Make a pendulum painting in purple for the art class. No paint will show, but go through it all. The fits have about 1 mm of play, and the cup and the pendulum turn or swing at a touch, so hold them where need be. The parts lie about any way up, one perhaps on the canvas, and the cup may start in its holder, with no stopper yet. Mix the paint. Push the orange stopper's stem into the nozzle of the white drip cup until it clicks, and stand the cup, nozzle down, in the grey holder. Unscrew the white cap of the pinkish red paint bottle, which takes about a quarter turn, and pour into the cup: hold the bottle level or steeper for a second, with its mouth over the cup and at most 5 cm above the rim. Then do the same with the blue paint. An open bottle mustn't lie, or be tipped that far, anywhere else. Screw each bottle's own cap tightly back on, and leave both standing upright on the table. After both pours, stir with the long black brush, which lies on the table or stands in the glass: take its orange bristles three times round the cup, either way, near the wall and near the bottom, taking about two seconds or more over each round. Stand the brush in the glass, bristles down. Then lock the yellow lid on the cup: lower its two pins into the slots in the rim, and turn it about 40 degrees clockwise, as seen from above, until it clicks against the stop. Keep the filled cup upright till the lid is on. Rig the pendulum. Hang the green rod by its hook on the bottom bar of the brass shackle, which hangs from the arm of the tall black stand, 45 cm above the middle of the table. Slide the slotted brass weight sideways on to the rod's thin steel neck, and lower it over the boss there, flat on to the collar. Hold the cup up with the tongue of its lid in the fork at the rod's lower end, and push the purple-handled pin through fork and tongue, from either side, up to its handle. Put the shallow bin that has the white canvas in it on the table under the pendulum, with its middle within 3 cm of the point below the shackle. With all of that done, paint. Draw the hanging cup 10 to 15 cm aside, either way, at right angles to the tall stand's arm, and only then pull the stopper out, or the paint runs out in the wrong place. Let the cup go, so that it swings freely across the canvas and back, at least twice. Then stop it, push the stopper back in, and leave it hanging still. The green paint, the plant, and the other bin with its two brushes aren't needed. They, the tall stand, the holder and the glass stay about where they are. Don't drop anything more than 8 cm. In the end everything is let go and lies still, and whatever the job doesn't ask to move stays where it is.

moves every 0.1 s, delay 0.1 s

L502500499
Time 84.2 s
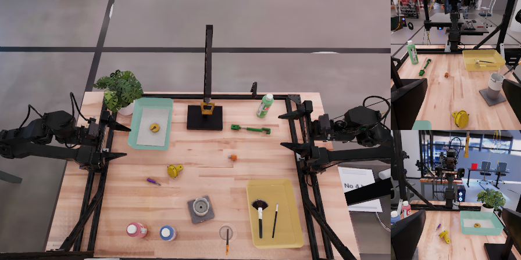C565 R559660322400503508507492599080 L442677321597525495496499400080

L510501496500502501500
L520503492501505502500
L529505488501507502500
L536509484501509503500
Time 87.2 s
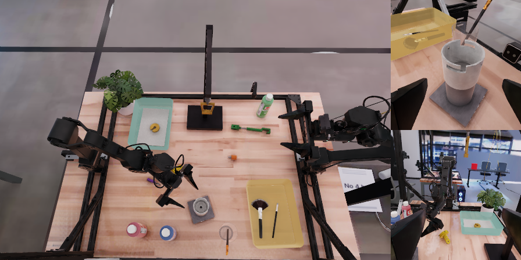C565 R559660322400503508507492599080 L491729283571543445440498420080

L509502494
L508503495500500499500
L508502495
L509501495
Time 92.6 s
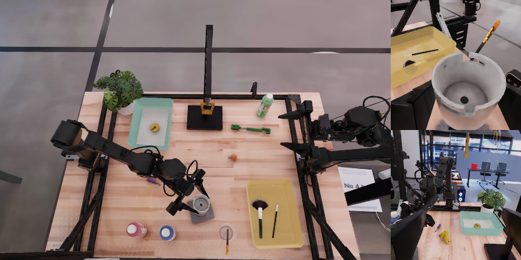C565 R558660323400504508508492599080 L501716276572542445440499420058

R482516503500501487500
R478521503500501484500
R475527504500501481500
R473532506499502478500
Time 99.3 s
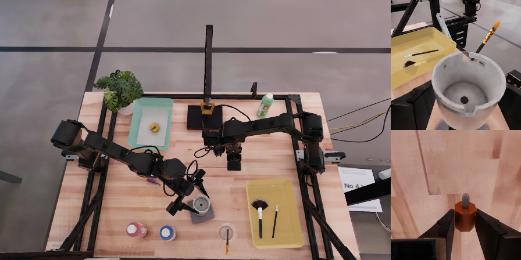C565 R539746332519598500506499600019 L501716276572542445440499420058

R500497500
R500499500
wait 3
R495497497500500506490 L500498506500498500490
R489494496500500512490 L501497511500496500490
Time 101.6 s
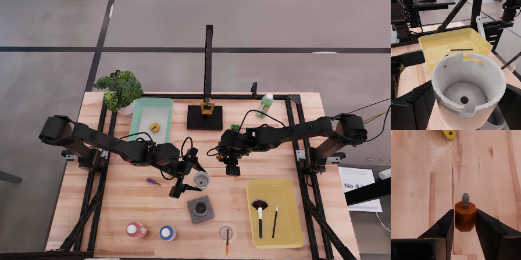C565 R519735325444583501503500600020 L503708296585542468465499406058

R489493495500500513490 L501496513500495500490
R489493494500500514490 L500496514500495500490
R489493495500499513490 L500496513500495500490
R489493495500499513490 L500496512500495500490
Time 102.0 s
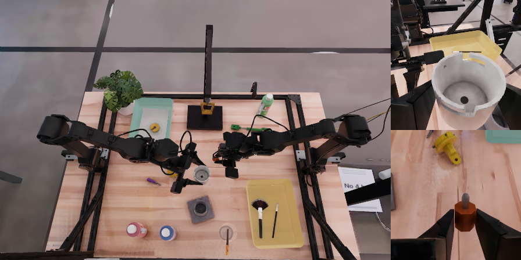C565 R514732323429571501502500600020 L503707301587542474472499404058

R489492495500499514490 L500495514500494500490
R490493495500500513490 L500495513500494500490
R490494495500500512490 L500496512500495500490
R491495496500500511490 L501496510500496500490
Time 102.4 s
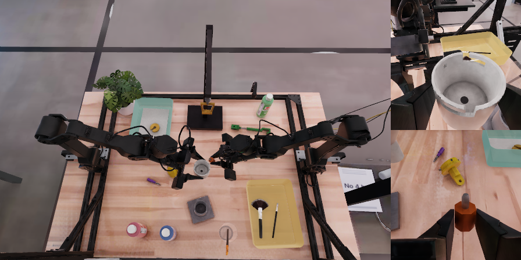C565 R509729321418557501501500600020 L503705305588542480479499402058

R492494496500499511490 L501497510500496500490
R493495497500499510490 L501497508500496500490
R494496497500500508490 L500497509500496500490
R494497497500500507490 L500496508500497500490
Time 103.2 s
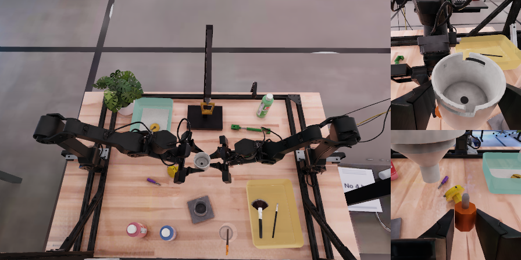C565 R504725319407536500500500600020 L503703312590543488487499401058

R497498498500500504490 L500498504
R497499499499500503490 L500499504
R497499499500500504490 L500499504500498500490
R497499499500499504490 L500498505
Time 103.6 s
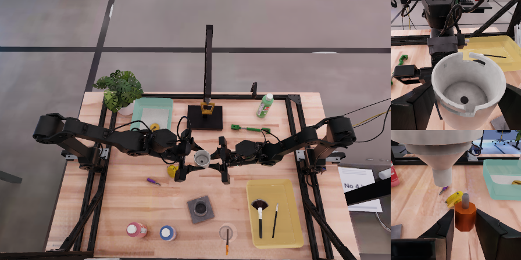C565 R502724318405530500500500600020 L503702313590543490490499401058

R497498499500500504490 L500498504
R497499498500500504490 L501498504500498500490
R497498498500500504490 L501499504
R497497499500500505490 L500498504500498500490
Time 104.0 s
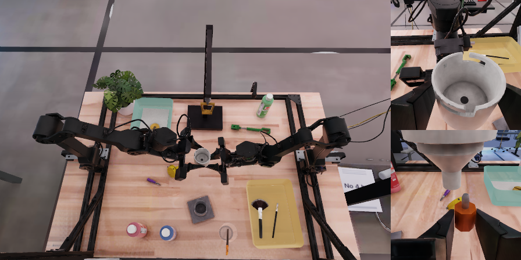C565 R501723317403525500500500600020 L504702314590543492491499400058

R497498498500500504490 L500498505
R497499498500500504490 L500498505500498500490
R498499499500500503490 L500498503
hold
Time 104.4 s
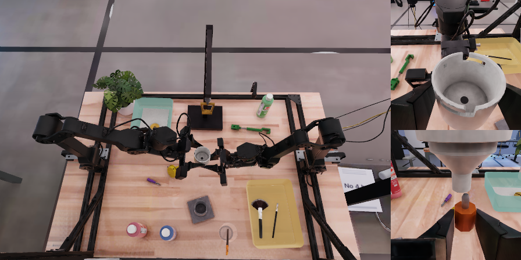C565 R500722317402519499499500600020 L504701316590543494493499400058

hold
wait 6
R499500499
R498499498501500501490
R498496499
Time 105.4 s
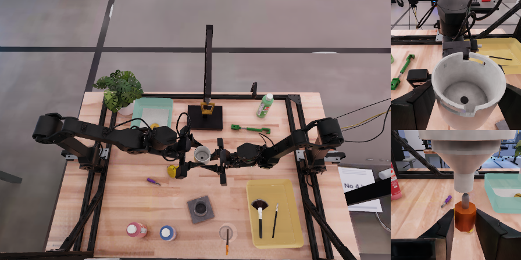C565 R499723317402519500500499600020 L504701316590543494494499400058

R499495500
R500494501
R500494500
R500492500
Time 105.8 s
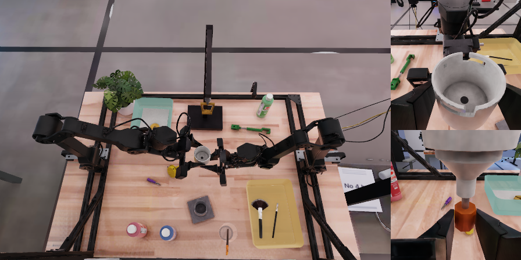C565 R499721317402519500500499600020 L504701316590543494494499400058

R500491500
R499490500
R499490500
R499492500
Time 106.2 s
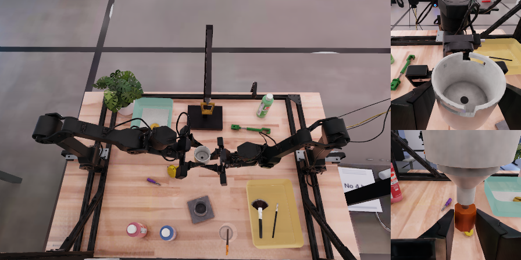C565 R499718316402519500500499600020 L504701316590543494494499400058

R500497500
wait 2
R500500500
R500502500
R500501500500499500527
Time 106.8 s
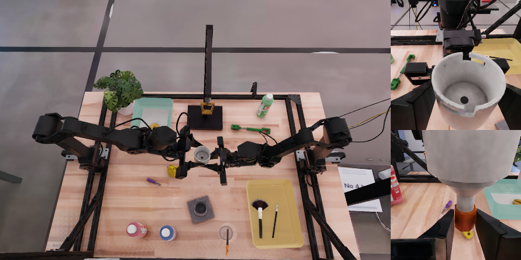C565 R499718316402519500500499600020 L504701316590543494494499400058

R500501500500499500527
R500500500500500500520
hold
hold
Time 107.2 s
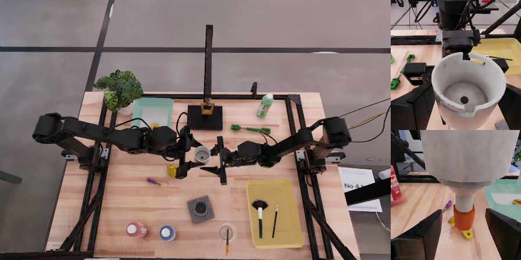C565 R499718317402519499499499600045 L504701316590543494494499400058

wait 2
R505499499
R510499499
R512499501
R511499501
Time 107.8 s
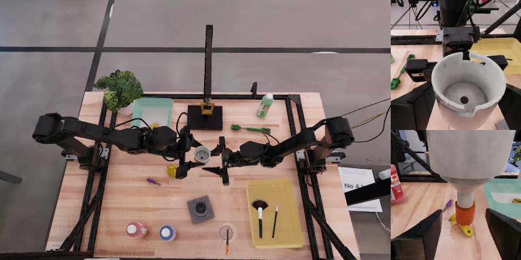C565 R502718316402519499499499600045 L504701316590543494494499400058

R509498500
R509499500
R507499501
R506499501
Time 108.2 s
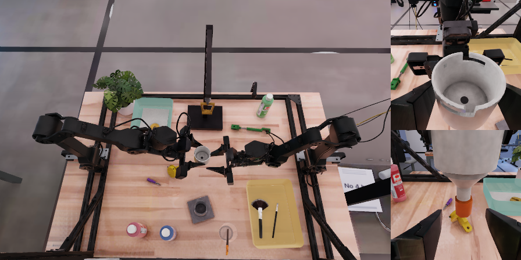C565 R506717316402519499499499600045 L504701316590543494494499400058

R506499501
R506499500
R505500500
R505499500
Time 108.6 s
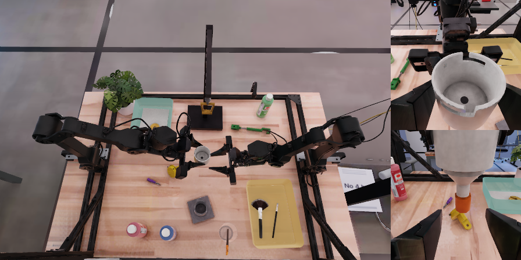C565 R508717317402518499499499600045 L504701316590543494494499400058

R505499500
R504500500
R504500501
R505500500
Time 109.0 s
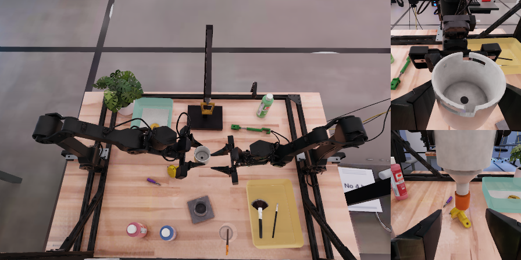C565 R510716317402518499499499600045 L504701316590543494494499400058

R505499500
R505499500
R504500501
R504499501
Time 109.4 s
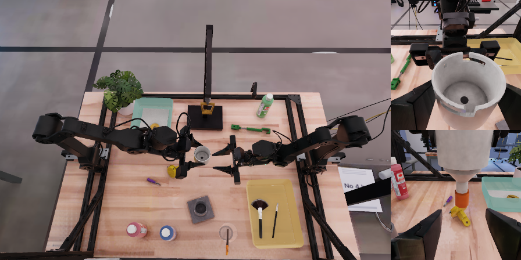C565 R512716317402518499499499600045 L504701316590543494494499400058

R504500500
R503500500
hold
hold
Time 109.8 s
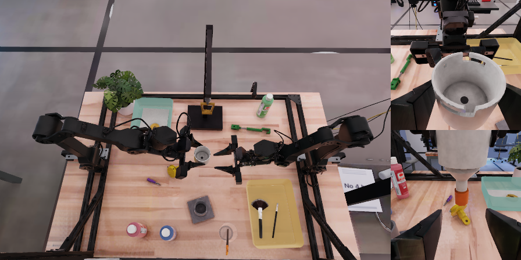C565 R513716317402518499499499600045 L504701316590543494494499400058

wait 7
L502505488500505500490
L507516457500517501490
L506529423500531501490
L499535405500539500490
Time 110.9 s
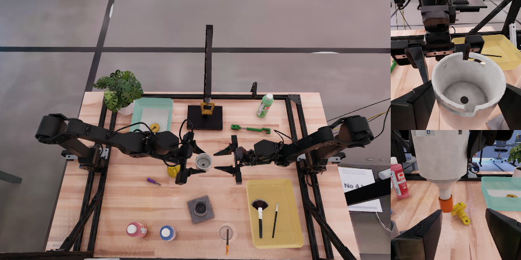C565 R513716317402518499499499600045 L505707301586544475473499404058

L490534411500537500490
L488523439500526500490
L494510475500511500490
L500501496
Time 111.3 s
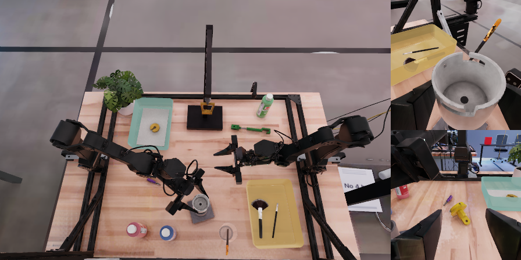C565 R513716317402518499499499600045 L500717275571543444439498421058

hold
hold
hold
hold
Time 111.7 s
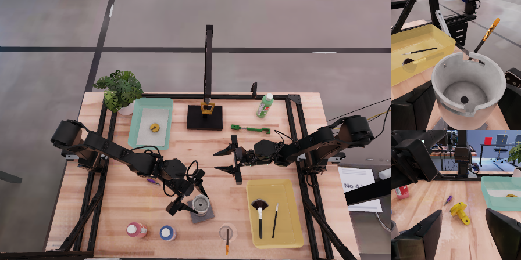C565 R513716317402518499499499600045 L501716276571543445440498420058

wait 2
L500506500
L501512501
L500516500
L500514501
L500513501500500499490
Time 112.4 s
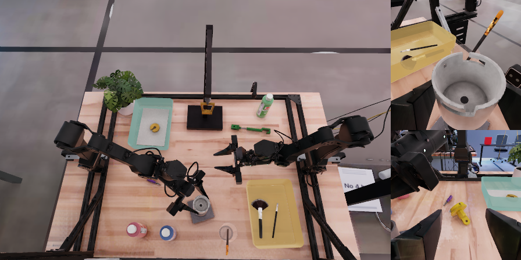C565 R513716317402518499499499600045 L501721276571543445440498420058

L501513501
L501512500
L500512500
L499513500
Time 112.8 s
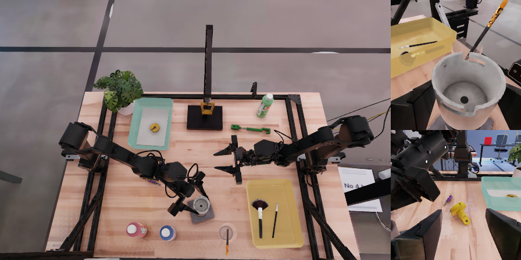C565 R513716317402518499499499600045 L501726276572542445440498420058

L500512500
L500514501
L500515500
L500514500
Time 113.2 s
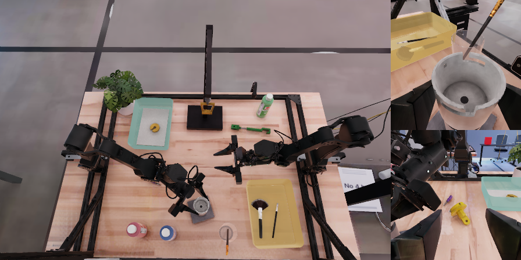C565 R513716317402518499499499600045 L501732276572542445440498420058

L499508500500500500523
L498505500500500500523
L499505500500500501517
hold
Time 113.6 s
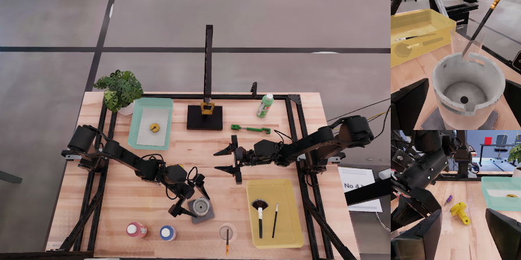C565 R513716317402518499499499600045 L501733276572542445440499420079

hold
hold
hold
L495497503
L490496506
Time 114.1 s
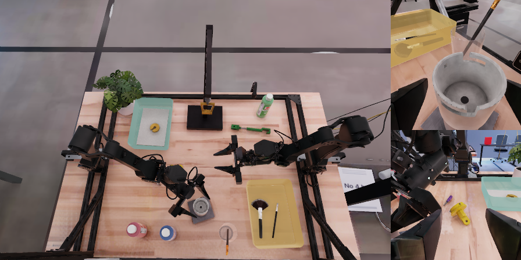C565 R513716317402518499499499600045 L501733276572542445440498420079

L490494508
L491495507
L492496507
L493496505
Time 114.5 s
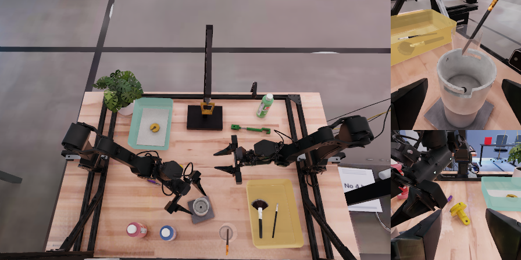C565 R513716317402518499499499600045 L497731279572542445440498420079

L495497504
L495498504
L494498504
L495497505
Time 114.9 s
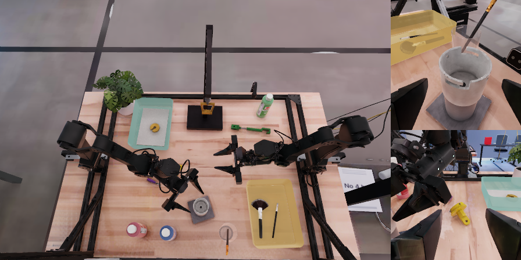C565 R513716317402518499499499600045 L494730281572542445440498420079

L495498504
L496498503
L496497502
L496498503
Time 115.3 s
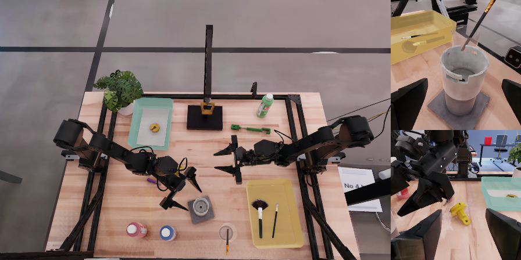C565 R513716317402518499499499600045 L493729282572542445440498420079

L497498503
L497499502
L497499503
L497498503
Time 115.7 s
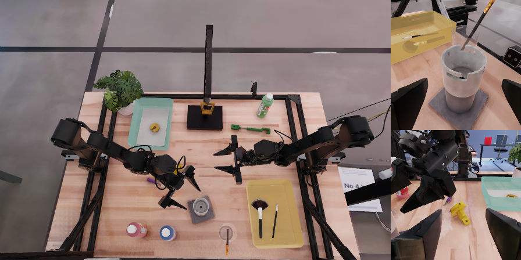C565 R513716317402518499499499600045 L492728283572542445440498420079

L496498503
L497498502
L497498502
L497498503
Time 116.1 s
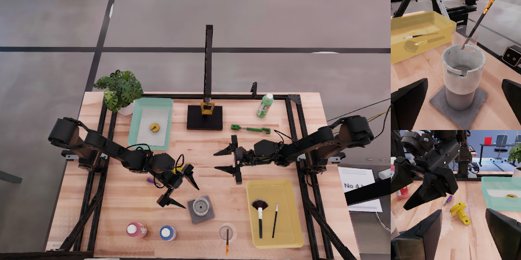C565 R513716317402518499499499600045 L491727284572542445440498420079

L497499503
L498499502
hold
hold
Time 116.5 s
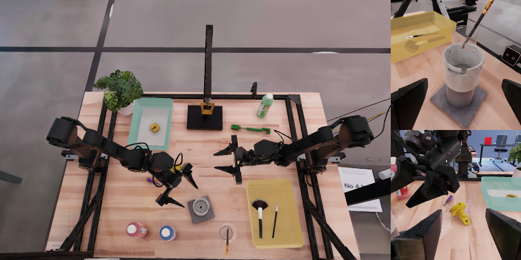C565 R513716317402518499499499600045 L490727285572542445440498420079

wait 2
L496502497500503500500
L483506491499509500500
L466511485498516499500
L450513480496522498500
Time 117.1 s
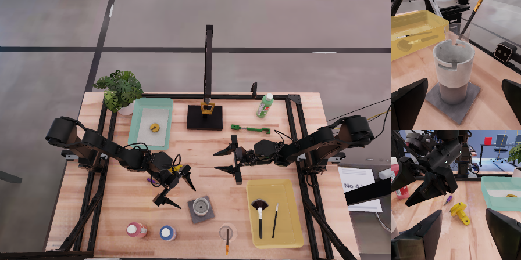C565 R513716317402518499499499600045 L483729282565541436431497428079

L440512479494526497500
L436510480493527496500
L438507484493524496500
L448504489494519496500
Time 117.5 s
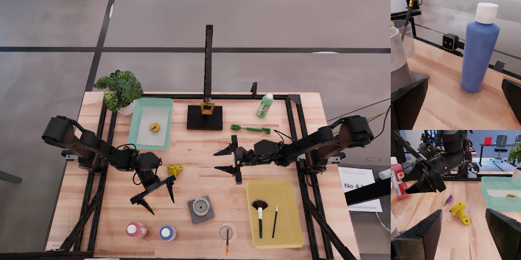C565 R513716317402518499499499600045 L458732275540530414410495456079

L466502494496512498500
L486500498499505499500
L497499500
hold
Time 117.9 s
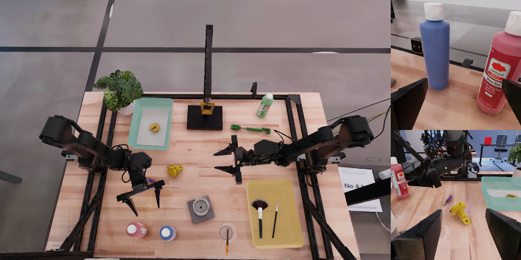C565 R513716317402518499499499600045 L450732274532527409406495466079

hold
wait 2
L487503495498506499500
L461508487496517498500
L452508486495519498500
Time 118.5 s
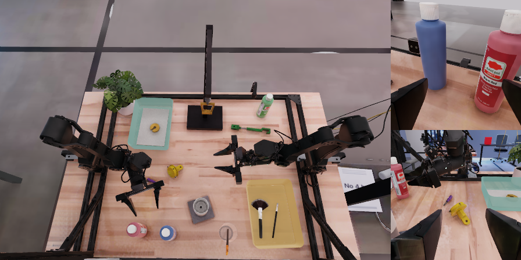C565 R513716317402518499499499600045 L444733272523524406403496475079

L472504493497511499500
L493501499
hold
hold
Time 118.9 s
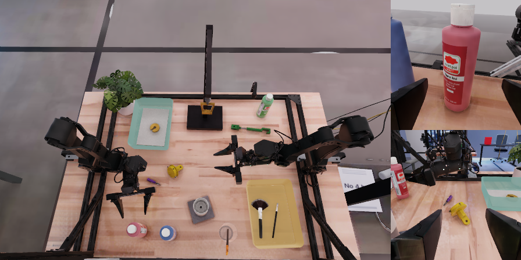C565 R513716317402518499499499600045 L437734270514521403401496485079

hold
L502500494501500499493
L503501489501500499493
L504501487501500499495
L503502492
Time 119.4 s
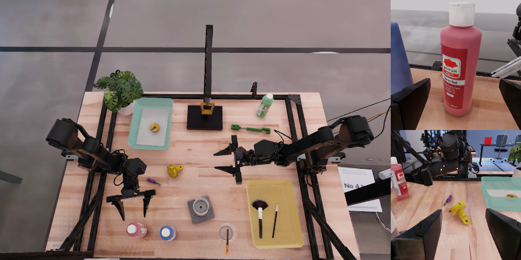C565 R513716317402518499499499600045 L438735267514522403401498485073

L503501493
L503502492
L502501494
L502501495500500499500
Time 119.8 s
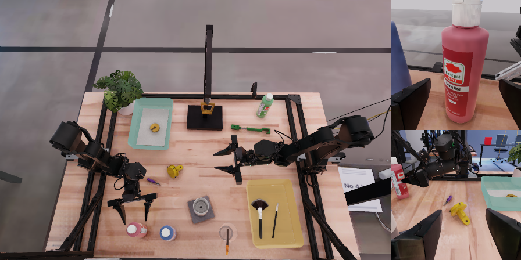C565 R513716317402518499499499600045 L438735264514522404401498485073

L502501494
L501501494
L501501495
L502501495
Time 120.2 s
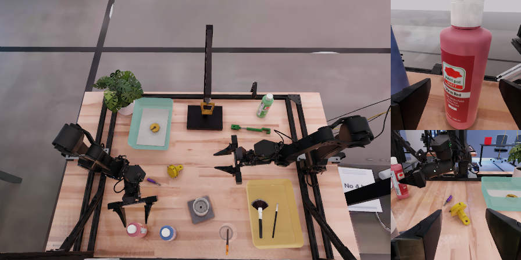C565 R513716317402518499499499600045 L439736262514522404401499485073

L501502495
L501502496
L501501497
L501501496
